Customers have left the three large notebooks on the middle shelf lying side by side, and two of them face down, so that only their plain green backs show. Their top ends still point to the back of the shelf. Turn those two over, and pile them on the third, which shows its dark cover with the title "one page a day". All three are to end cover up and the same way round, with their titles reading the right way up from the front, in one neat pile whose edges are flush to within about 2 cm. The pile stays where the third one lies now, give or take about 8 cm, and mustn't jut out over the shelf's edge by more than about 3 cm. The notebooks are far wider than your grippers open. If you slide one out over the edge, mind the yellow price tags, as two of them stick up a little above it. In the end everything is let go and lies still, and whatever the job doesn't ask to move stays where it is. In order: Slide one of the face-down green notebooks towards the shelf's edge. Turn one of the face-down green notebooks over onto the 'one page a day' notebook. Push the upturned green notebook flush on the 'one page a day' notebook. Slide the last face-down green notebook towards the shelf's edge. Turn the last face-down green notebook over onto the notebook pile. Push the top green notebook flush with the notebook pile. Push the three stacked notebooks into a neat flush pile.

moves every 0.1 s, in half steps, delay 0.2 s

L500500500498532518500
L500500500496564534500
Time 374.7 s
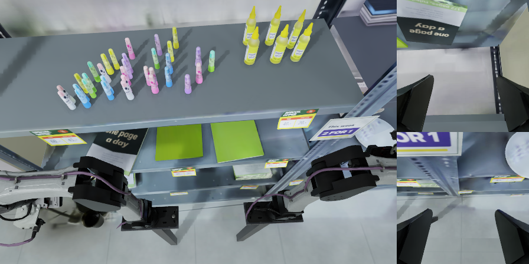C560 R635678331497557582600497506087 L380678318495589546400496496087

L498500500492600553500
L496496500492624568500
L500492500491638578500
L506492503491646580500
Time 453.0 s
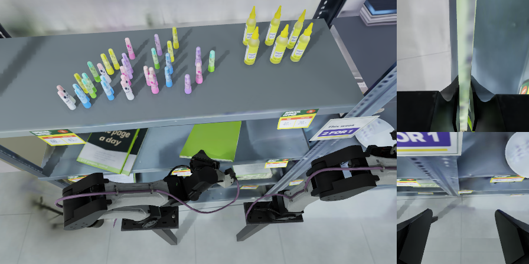C560 R635678331497557582600497506087 L501701348541538583508589455011

L397378523514490443490
L419376523522482448490
L430380516522486448490
L456386517525488457490
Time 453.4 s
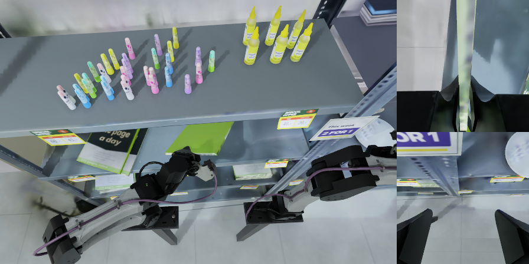C560 R635678331497557582600497506087 L490697349548538579520583448011

L442370514526484447490
L429370504523482442490
L424366500519478436490
L424372496519476436490
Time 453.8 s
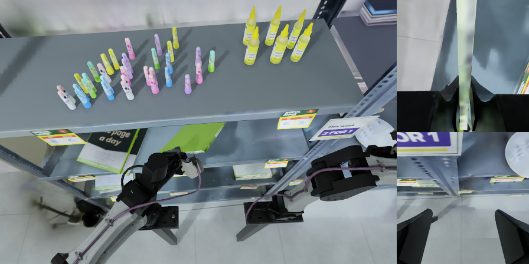C560 R635678331497557582600497506087 L480695348553536577534574442011

L443380490521480440490
L455386485524484446490
L466392484525484455490
L470396485526484463490
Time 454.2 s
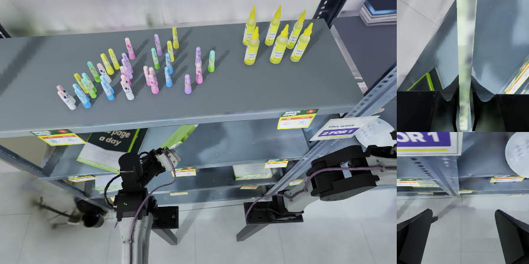C560 R635678331497557582600497506087 L467692346550528582565550443011

L473400487527484471490
L475408489527482479490
L473420493522480484490
L472434495515478488490
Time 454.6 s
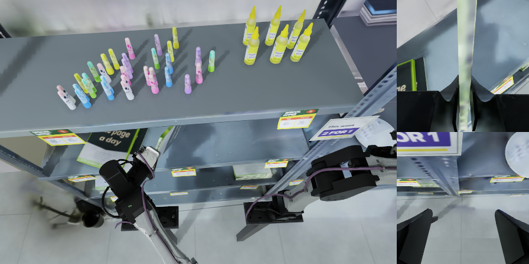C560 R635678331497557582600497506087 L461689343547515587585520451011

L470444497508474487490
L466454498502470486490
L466460500498468486490
L464464502496468485490
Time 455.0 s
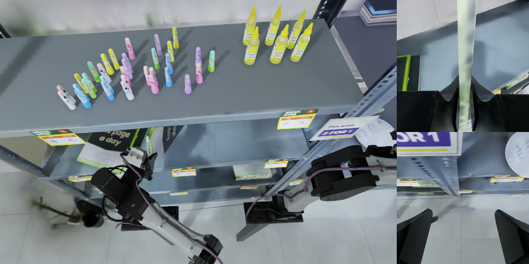C560 R635678331497557582600497506087 L459685341541505591591499459011

L463466504494468483490
L461466504494468481490
L459466504494468479490
L455468505494468479490
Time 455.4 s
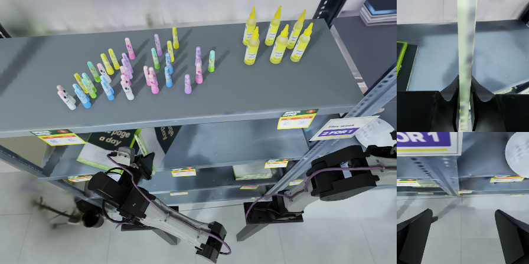C560 R635678331497557582600497506087 L456684341531504595592475471011

L455468507494470479490
L453470507494472477490
L445474508493472477490
L437478509493470477490
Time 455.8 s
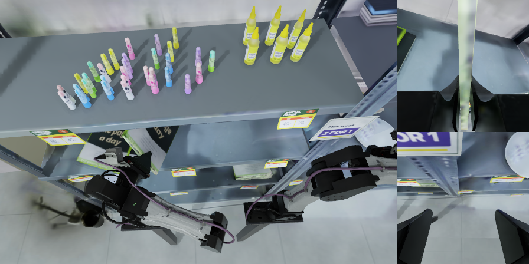C560 R635678331497557582600497506087 L453683341521504598585451484011

L433482509492470479490
L429484506492470481490
L421490505490470481490
L415496505488472481490
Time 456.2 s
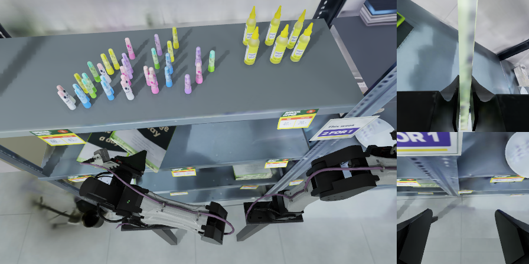C560 R635678331497557582600497506087 L448683341513505599569428494011

L409500504488476481490
L403500501486478484490
L394502498485480488490
L388506496485484494490
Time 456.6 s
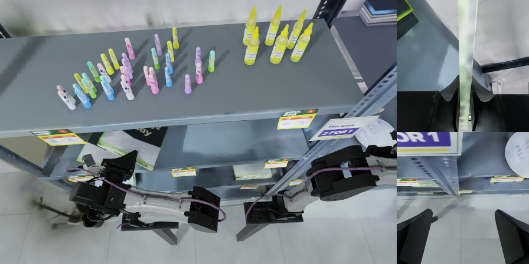C560 R635678331497557582600497506087 L440685341507507600547412502011

L412508494487488507490
L419514491487492509490
L419518487487494511490
L411516486489498505490
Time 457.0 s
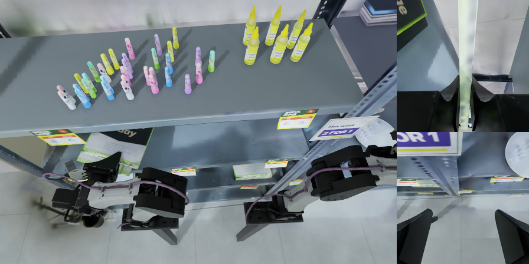C560 R635678331497557582600497506087 L425689341502511599521403511011

L409524484490500503490
L416528481488502503490
L422528479490504503490
L446522482489504505490
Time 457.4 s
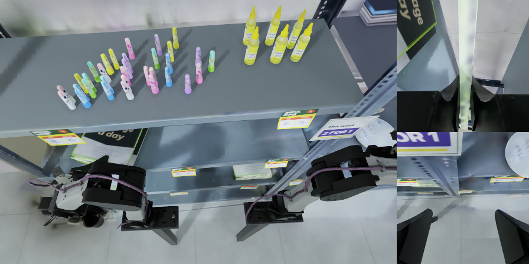C560 R635678331497557582600497506087 L412693339502513599509401513011

L460520481488506503490
L470516483488508503490
L466516482488508501490
L472518483488508499490
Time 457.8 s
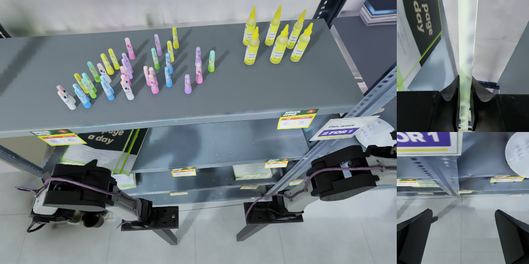C560 R635678331497557582600497506087 L402697337503512599504401512011

L482514484488508499490
L490510485488510499490
L492510485488510501490
L494510485488510501490
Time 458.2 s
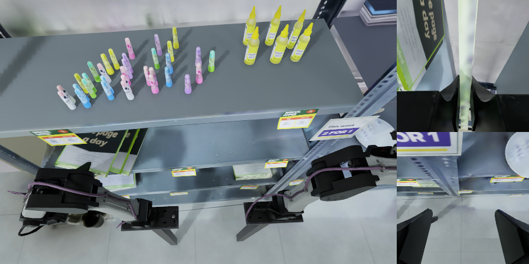C560 R635678331497557582600497506087 L396699336503511599501401511011

L496510485486510498490
L496508485486510498490
L500506486486510498490
L504506486486510498490
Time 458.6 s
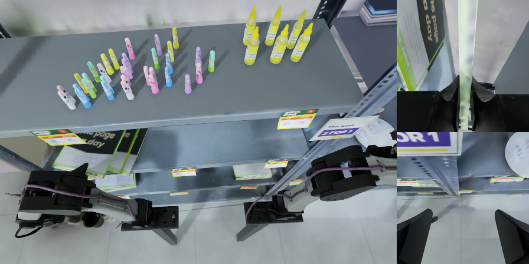C560 R635678331497557582600497506087 L393701335503511599500401511011

L510504487486512500490
L509504489486512500490
L509504489486512500490
L511504489486510500490
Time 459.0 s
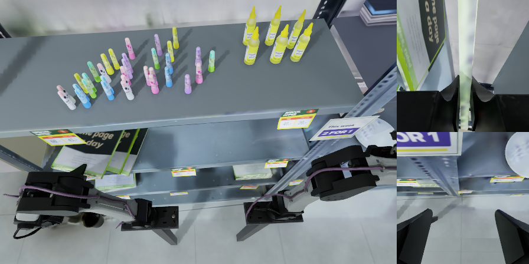C560 R635678331497557582600497506087 L392701335503511599499401511011

L511504489488510501490
L513504491490508501490
L509502495492506501490
L506500497
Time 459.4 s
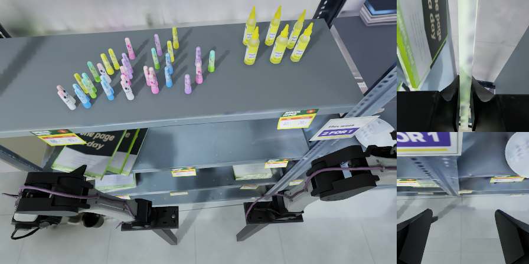C560 R635678331497557582600497506087 L392701334506514599499401514011

L504498498
L500494500
L500494502
L498492502
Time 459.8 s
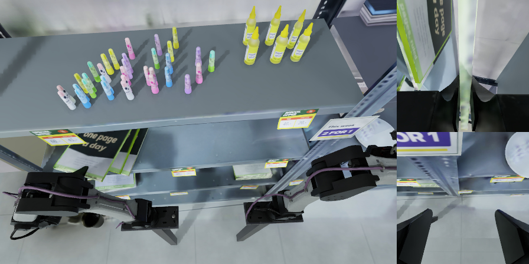C560 R635678331497557582600497506087 L394702333509517598499402517011

L498494502
L498496502
hold
hold
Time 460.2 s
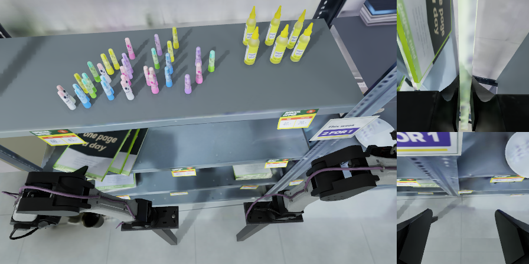C560 R635678331497557582600497506087 L394702333508517598500402518011

hold
L496518502502502502490
L492534503
L490552503502504502490
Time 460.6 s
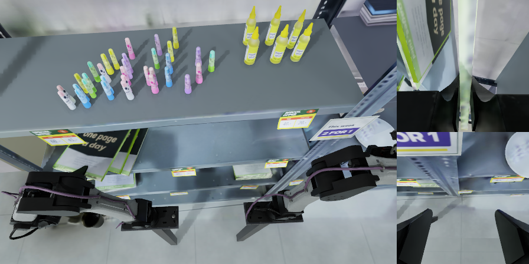C560 R635678331497557582600497506087 L394701333508517598499402518011

L488570503502506500490
L490584503
L494586503
L498586504501504506490
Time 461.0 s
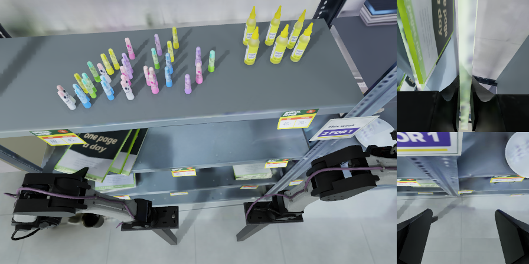C560 R635678331497557582600497506087 L393706333509517598498401517011

L500588504501504506490
L504586502
L506582503
L508578501498504502490
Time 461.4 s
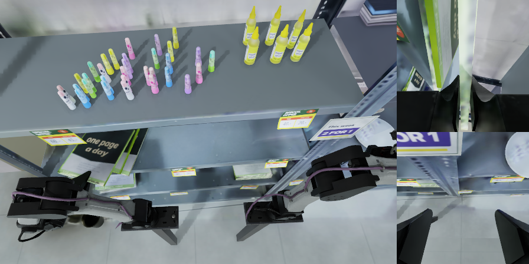C560 R635678331497557582600497506087 L391715333509516598499401516011

L512580501496506504490
L514572500494508503520
L518564498492510501520
L522556498492510499517
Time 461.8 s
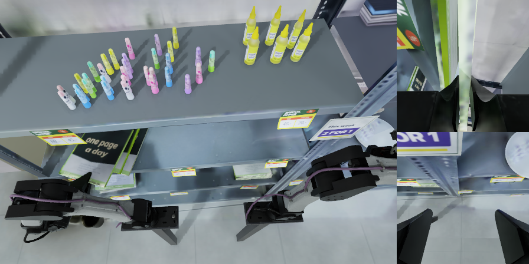C560 R635678331497557582600497506087 L390719334506513599500401513012

L522550498492510497500
L522548498492510497500
L522546498492510495500
L522540498492510497500
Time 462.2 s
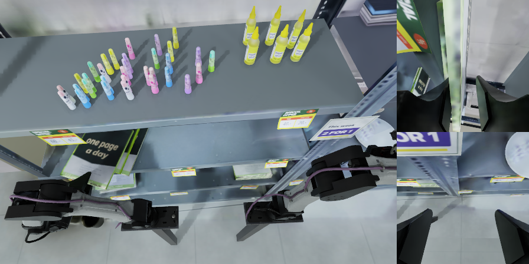C560 R635678331497557582600497506087 L389721334506513599501401513031

L518528498492510499515
L514516498494508501515
L510512499496504502509
L506510499
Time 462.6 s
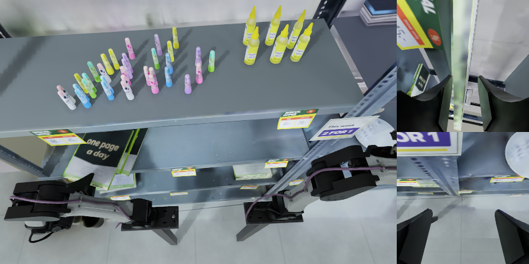C560 R635678331497557582600497506087 L391725334509515599499401515040

L504506500
hold
L494498479493502511500
L489496458488504521500
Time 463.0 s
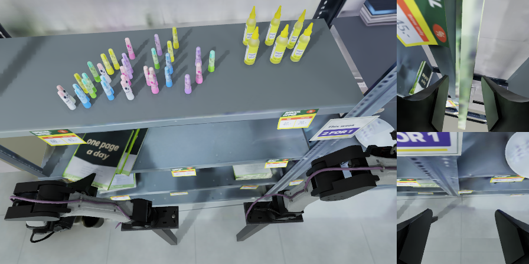C560 R635678331497557582600497506087 L392727334510516598501401516045

L482494442483508530500
L475486435482508536500
L479478449487508531500
L485476458486512539500
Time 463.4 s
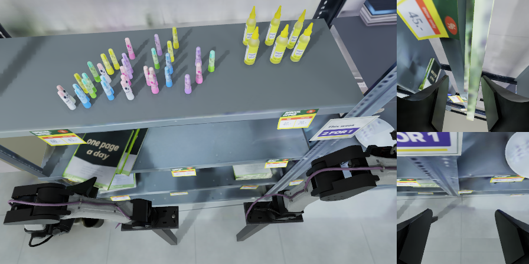C560 R635678331497557582600497506087 L392729330512521597506402521045

L484476460485516543500
L486476466488514537500
L485478470489518541500
L487480474491522547500
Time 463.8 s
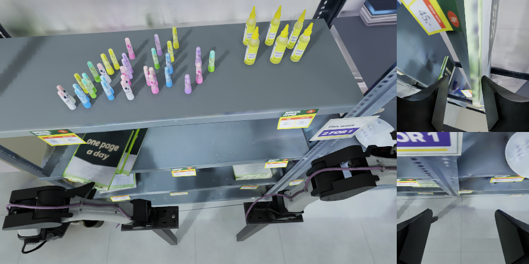C560 R635678331497557582600497506087 L391729324513529595521406526045

L487480474490528555500
L489482477487532559500
L488484479487534561500
L488484481489534561500
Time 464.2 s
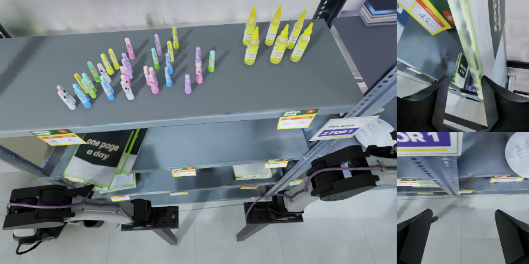C560 R635678331497557582600497506087 L390728322515533593535410526045

L487480489491536561500
L485480490491536561500
L485480492493536562535
L483480490493534560535
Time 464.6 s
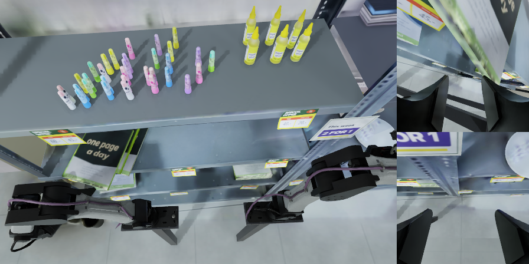C560 R635678331497557582600497506087 L391729320521543588562424522045

L485482490495534560522
L487484489496534558500
L491484493496536558500
L489484495496536558500
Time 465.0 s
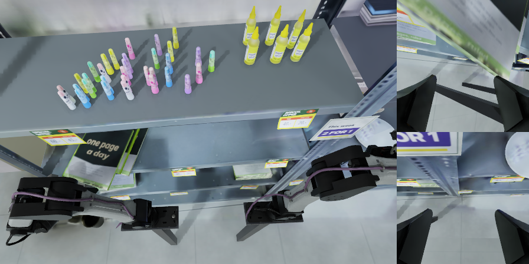C560 R635678331497557582600497506087 L390728319524550583579440514080

L490484499496538558500
L488484501496538558500
L488484503496538558500
L488484503496538558500
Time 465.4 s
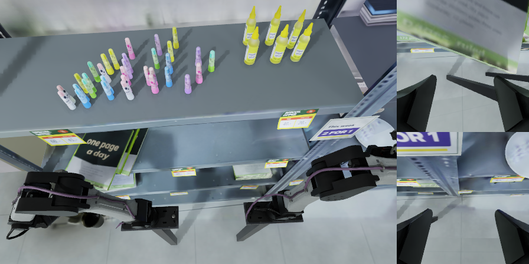C560 R635678331497557582600497506087 L390729319526559577592461498080

L485484504498538558500
L485484506498538558500
L483484504499528544500
L482484500498518532500
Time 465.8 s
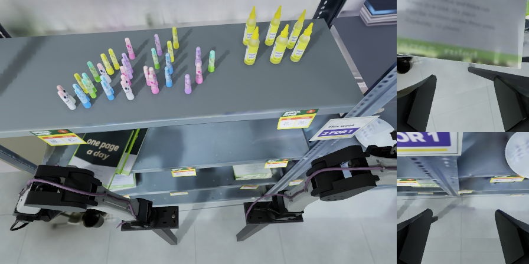C560 R635678331497557582600497506087 L391729320526565571596479483080

L480482498500508522500
L484482498502506518500
L486480500502504516500
L486480500502504514500
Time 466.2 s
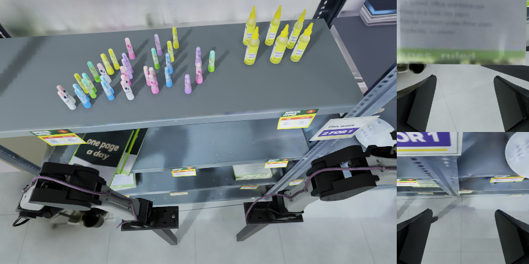C560 R635678331497557582600497506087 L391729320525569568596491473080

L488482501501502512500
L492488499501500506500
L496494500
hold
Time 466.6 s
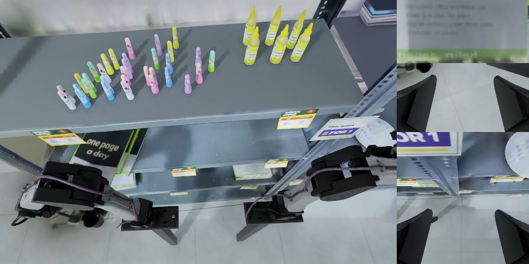C560 R635678331497557582600497506087 L390727320522570568596497471080

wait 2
L485500510
L473500523
L462500534
L457502542500500498500
L479510546
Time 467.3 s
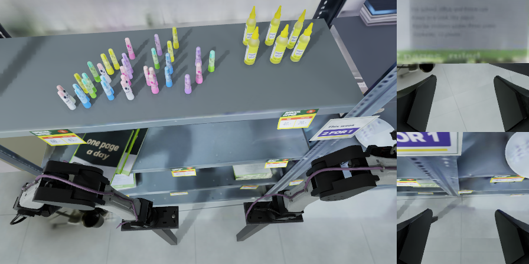C560 R635678331497557582600497506087 L388726322521571567596500470080

L498514550501496492500
L514512554501494492500
L524512557503494492500
L532506560505494492500
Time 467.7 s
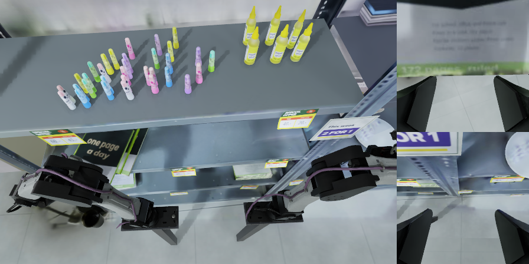C560 R635678331497557582600497506087 L384726328521572566595501469080

L528498559507494493500
L517494548507494495500
L513494544507494495500
L514496540509494495500
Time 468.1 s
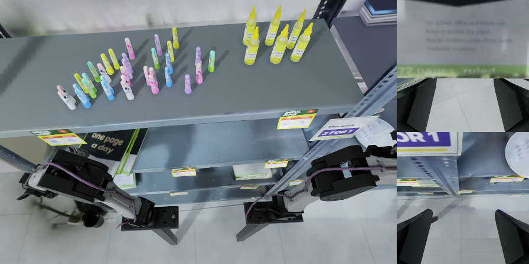C560 R635678331497557582600497506087 L388727334522573565595499469080

L514496538508496497500
L514496538508496497500
L511494531508496497500
L511494531508498497500
